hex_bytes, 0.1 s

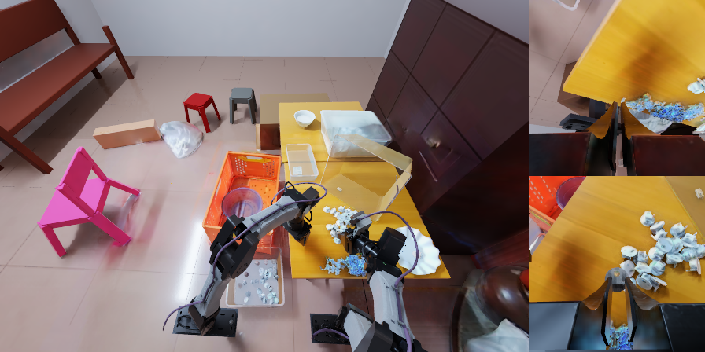R 283 764 326, -38 43 82, 90 0 43, 15. L 134 798 312, 11 99 -5, 79 -6 61, 4. Camera 1371, -1 78 63, 100 1 0

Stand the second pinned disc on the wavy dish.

7F79207AA6EB7EA8ACFFF6EA83F82D7EC8C98ACD3D
